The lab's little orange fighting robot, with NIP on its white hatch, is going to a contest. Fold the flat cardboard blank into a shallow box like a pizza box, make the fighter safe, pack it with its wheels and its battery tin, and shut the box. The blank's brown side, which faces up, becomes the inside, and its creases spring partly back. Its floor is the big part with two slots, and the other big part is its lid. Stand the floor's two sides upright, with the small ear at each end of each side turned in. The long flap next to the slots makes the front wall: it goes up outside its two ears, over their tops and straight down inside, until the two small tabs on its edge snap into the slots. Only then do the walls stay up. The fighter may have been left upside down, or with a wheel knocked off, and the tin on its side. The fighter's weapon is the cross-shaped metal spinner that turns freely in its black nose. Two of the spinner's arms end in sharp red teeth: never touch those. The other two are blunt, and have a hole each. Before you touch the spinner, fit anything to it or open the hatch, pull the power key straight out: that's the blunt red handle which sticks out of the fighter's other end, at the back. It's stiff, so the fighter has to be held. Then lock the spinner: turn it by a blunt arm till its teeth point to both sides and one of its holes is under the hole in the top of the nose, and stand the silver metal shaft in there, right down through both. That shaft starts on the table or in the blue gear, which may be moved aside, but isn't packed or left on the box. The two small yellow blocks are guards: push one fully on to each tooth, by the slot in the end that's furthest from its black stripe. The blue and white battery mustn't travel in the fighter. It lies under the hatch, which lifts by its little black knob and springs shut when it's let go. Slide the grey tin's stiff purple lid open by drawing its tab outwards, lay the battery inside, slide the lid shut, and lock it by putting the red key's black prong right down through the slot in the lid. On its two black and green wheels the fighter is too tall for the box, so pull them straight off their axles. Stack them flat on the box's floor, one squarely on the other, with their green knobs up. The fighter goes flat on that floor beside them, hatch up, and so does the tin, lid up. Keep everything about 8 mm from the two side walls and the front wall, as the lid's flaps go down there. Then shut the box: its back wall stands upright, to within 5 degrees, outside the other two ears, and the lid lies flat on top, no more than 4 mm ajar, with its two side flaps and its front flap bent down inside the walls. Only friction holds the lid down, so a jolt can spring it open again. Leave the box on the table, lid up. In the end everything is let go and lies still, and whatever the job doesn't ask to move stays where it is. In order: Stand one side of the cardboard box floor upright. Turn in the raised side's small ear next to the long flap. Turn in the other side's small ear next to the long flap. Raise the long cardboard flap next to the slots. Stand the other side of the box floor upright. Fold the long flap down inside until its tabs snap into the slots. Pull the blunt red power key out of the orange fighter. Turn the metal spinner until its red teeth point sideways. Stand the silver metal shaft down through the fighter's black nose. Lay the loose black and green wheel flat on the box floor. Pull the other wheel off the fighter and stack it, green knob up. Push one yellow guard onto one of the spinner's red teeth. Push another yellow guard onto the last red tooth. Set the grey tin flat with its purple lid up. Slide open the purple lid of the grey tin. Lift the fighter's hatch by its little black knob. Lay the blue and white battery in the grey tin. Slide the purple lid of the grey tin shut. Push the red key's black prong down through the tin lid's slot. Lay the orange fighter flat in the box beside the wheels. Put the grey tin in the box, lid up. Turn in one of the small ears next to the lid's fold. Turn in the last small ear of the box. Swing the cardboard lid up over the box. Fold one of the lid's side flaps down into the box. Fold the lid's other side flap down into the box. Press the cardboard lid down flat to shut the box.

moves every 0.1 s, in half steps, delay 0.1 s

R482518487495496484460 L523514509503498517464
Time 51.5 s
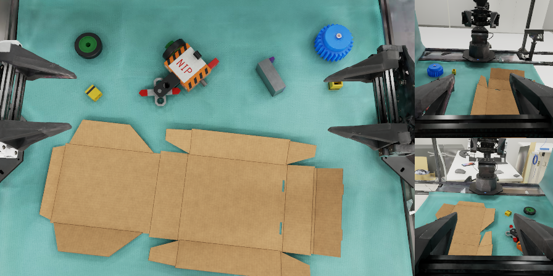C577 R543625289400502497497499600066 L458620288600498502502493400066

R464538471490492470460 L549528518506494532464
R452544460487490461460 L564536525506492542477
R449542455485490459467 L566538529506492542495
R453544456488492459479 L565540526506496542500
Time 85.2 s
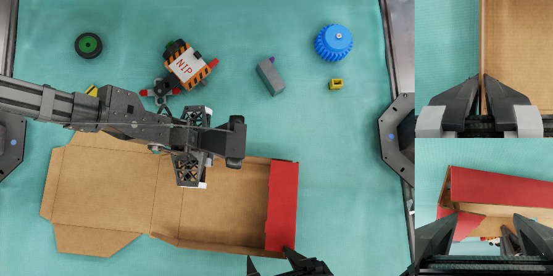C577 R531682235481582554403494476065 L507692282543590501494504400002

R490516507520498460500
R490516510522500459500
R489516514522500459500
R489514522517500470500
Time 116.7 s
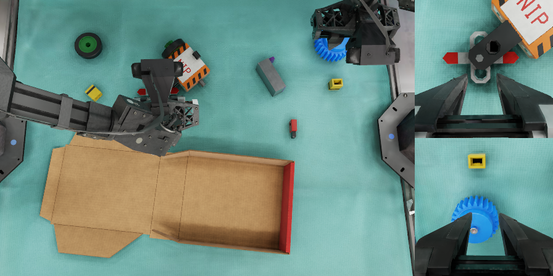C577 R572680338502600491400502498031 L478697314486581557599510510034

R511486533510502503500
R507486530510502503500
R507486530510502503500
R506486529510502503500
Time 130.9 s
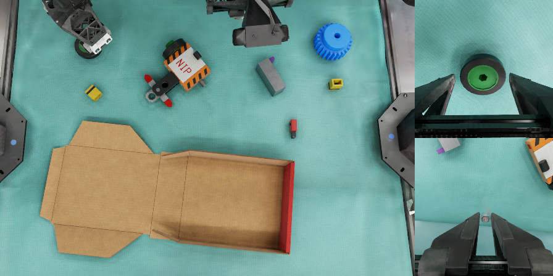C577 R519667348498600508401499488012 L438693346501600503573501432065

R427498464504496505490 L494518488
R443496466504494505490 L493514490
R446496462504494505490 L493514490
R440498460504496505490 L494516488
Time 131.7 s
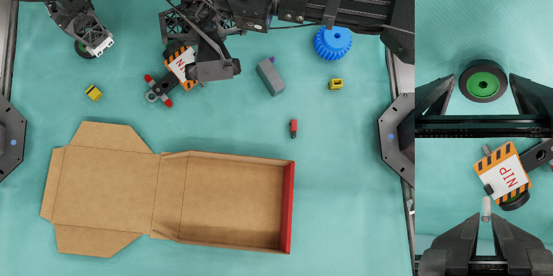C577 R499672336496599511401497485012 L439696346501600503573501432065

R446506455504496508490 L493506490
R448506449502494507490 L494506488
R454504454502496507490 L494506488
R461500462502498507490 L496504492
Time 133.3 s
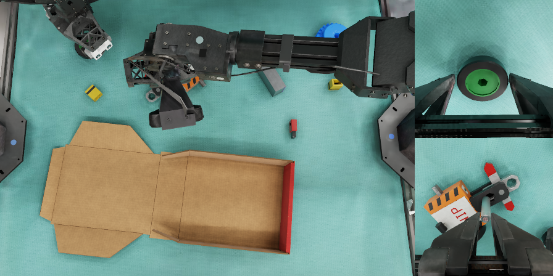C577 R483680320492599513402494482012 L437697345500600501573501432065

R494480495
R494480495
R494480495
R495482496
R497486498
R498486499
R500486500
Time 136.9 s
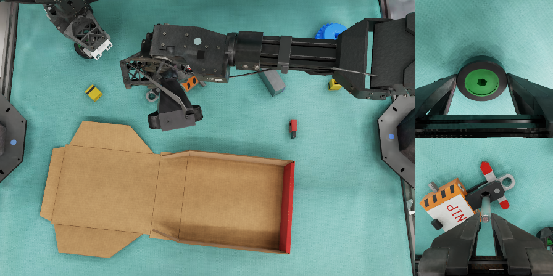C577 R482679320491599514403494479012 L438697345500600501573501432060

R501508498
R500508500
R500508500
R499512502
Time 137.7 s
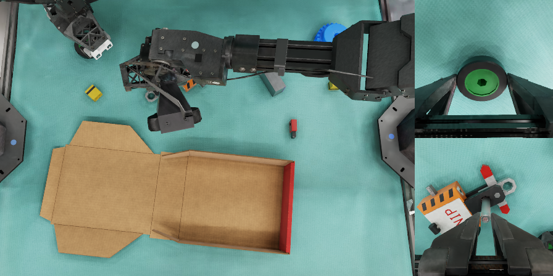C577 R481682320492599514403495478012 L438697345500600501573501432060

R503522502
R505524504
R506522505
R506516502
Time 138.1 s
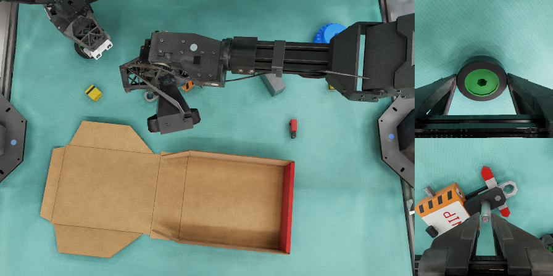C577 R481684320491599514403494478012 L438697345500600501573501432060

R508514503
R506510505
R508508503
R508508503
R508508503
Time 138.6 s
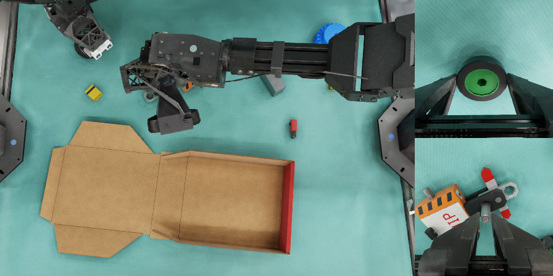C577 R481685320491599514403494478012 L438697345500600501573501432060

R506506502
R504504501
R503504502
hold
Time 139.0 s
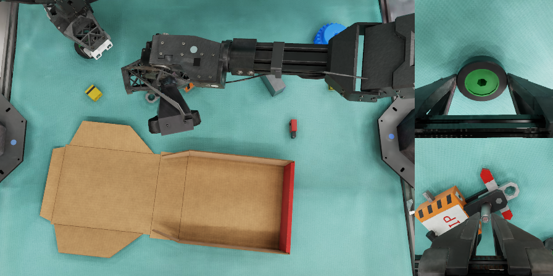C577 R481686320492599514402495479012 L438697345500600501573501432060

hold
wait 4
R500500503500500500519 L500470497
R500500503500500500519 L498440496
R500500503500500500514 L498416496
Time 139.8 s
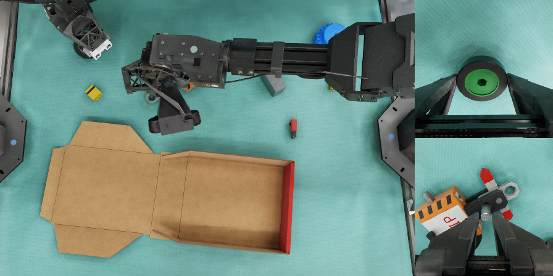C577 R482686320492599513402495479021 L437695344499600501573501432060

L501438498
R503464490497500500500 L492434477516504495490
R506428485 L480420456530508490490
R507424480486506505500 L477418441537510487490
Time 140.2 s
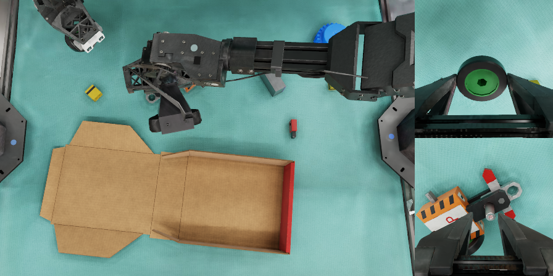C577 R483686320495599512402497480029 L436683342501600506573503431060

R501422481478510513500 L475432439534510488490
R500436483475512514500 L475452449529510491490
R507448488471514513500 L480456450530510493490
R512456484466516512500 L482454447534510491490
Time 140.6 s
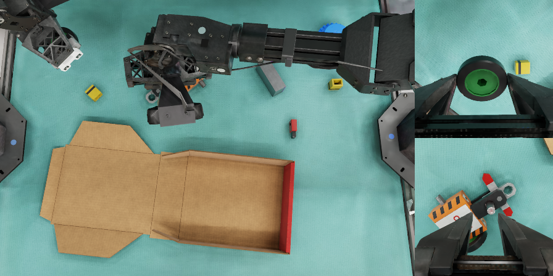C577 R484678316492600500401492487029 L433670333510596526570512429060

R507462488474512511500 L488466459526510495490
R506460485472514511500 L504476461529512494490
R508460479466516512500 L515480459535510493490
R511454478461518513500 L531480451540516492490
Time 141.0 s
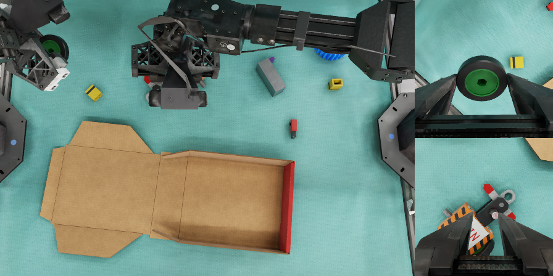C577 R487675314488598483401487498029 L433663325518589543569520430060

R510452480459520515500 L537482453543518492490
R511454478459520515500 L538484458546516492490
R511456478459518515500 L538482458548516493490
R511456476459518515500 L540482460549514494490
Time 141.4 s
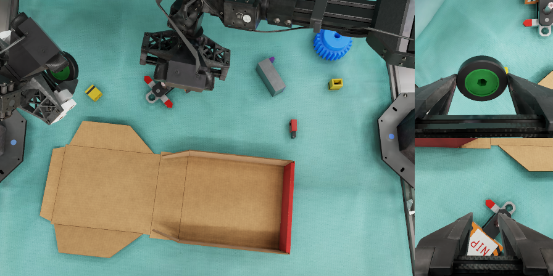C577 R489671310479590461402484515029 L440659315529574560566530431060

R511454476458520514500 L538482461550514492490
R512456477458520514500 L540478462550512490490
R511456478458520514500 L541476461550514490490
R511456478458520514500 L545474459548514488490
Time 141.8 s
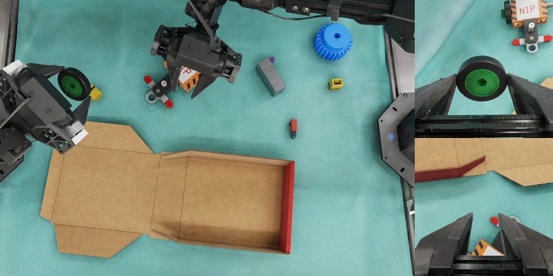C577 R492667306469576443406485530029 L447656307538554575564544436060

R511454478459520515500 L548470456549512487490
R511456478459520515500 L550470455548512486490
R511458478458520514500 L552470454548512486490
R509460482459520512500 L561482458546512484490
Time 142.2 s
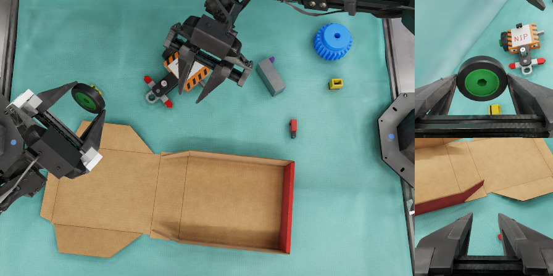C577 R494663303457559431412489545029 L455652300546529584563555446060

R509462482462520512500 L572492463547512483490
R505470486476512509500 L551496478533508489490
R506470489481510509500 L553502485530508490490
R507470488480508507500 L564508487529508487490
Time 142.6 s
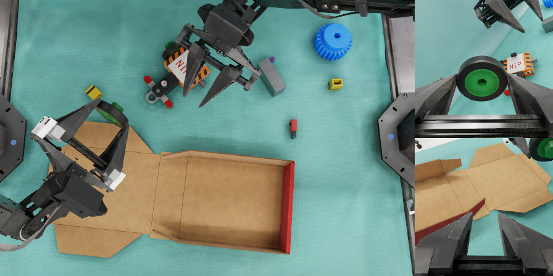C577 R496660300448543426417496556029 L466651294554507584564562455060

R506472489481508509500 L560510492528506489490
R506472489481508509500 L562510494526504489490
R506472492481510509500 L558512493524504491490
R506474492481508509500 L554510495522504491490
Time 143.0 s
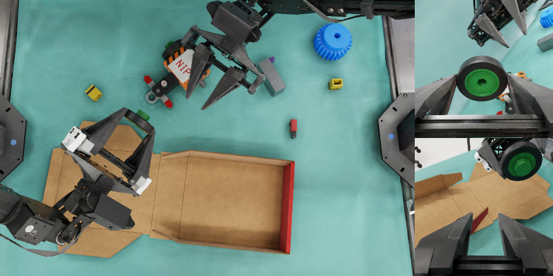C577 R497658299443533425420500560029 L477654291557491582565565462060

R504478495487506508500 L534504498515502493490
R502482497494504505500 L527500500512502494490
R500484497 L524500501510502493490
R501486498 L524500501510502493490
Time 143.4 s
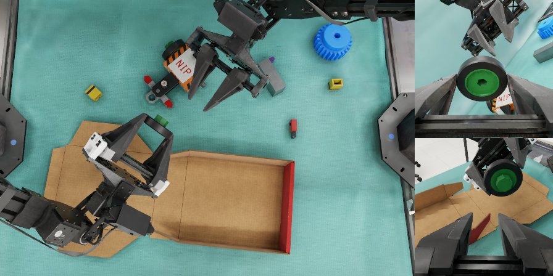C577 R498657298440528425422503563029 L484656290558483579566567466060

R498486499 L519500501510502493490
R498486499 L516498502509502494490
R500488500 L513498502508500493490
R500490500 L513496502508500493490
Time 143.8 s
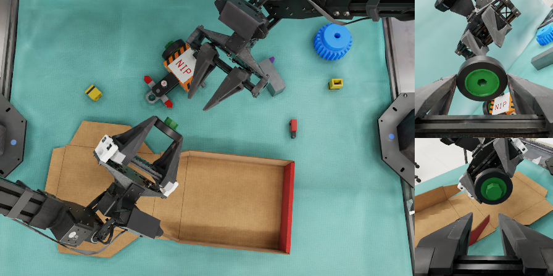C577 R498655298439527425423503563029 L488658289559478578567567468060

L513496502508500493490
L510496503506500495490
L505492504504500495490
L501492506
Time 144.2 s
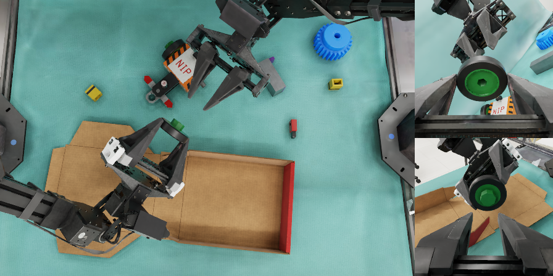C577 R498655298439526425423502563029 L490658289559475577567567469060

L498492506
L499492504
L498492506
L498492506
L498494503
L498494503
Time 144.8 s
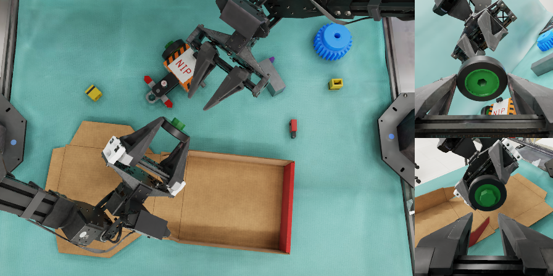C577 R498655298439526425423502563029 L490658289559474576568567470060

hold
hold
hold
R488506489493502490511
R478512476484506478511
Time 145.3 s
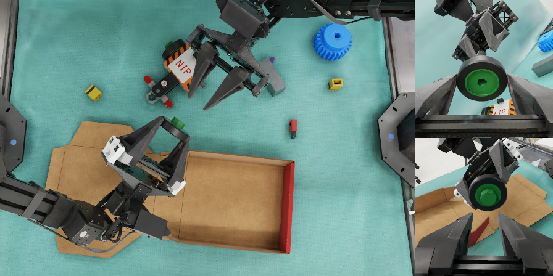C577 R498655298439526425423503564031 L490657290559473576569566470060

R469514467477508473506
R467520463477506473500
R474520471484502481500
R479518477493500490500
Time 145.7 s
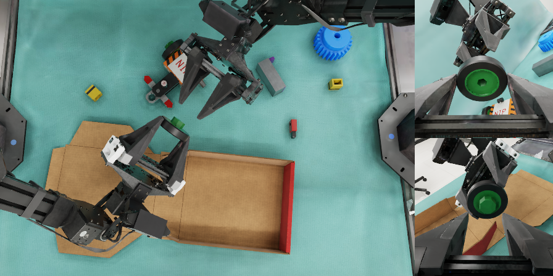C577 R494655294439526425428521566039 L490657290559473576568567470060

R481518479496500495500
R481518479
R484518478
R484516481
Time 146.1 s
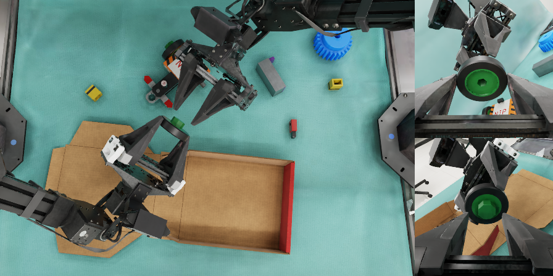C577 R492656292439526425429523566039 L490657290559473576569566470060

R484516481
R483516480
R484516481
R487514483
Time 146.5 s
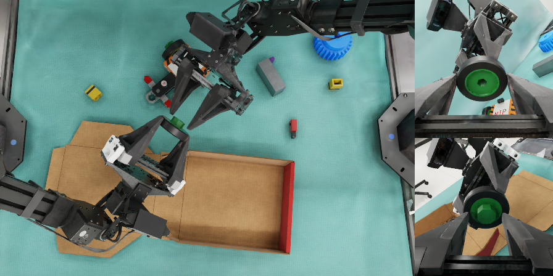C577 R490657290439526425429524566039 L490657290559473576569566470060

R492514487
R493512490
R494512491
R494512491
R494512491
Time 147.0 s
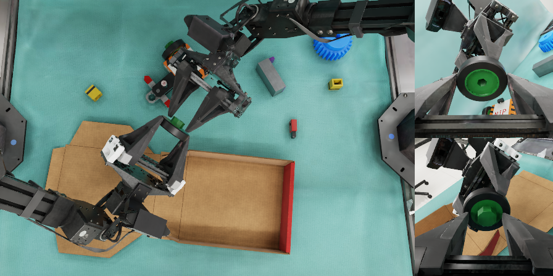C577 R490657289439526425429524566039 L490657290559473576569566470060

R496510492
R496506495
R499504494
R499504494
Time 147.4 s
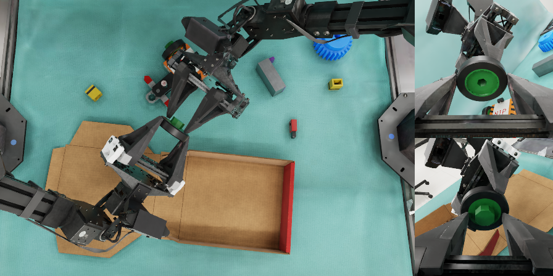C577 R489658289439526425429524566039 L490657289559474576569566470060

R499502494
R499504494
R499502494
R501502496
R501502496501498498460
R501502496501498498460
R501500496500500500475
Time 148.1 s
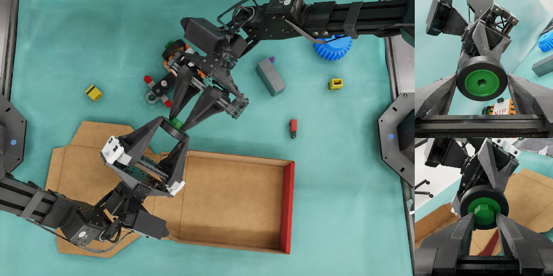C577 R489658289440526425429525566023 L490657289559474576568566470060

R500498497500500500479
R498498496500500500479
R500498497500500500479
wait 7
R498498496
hold
R501498496
R500498497
L502500501500500500514
L502500501500500500507
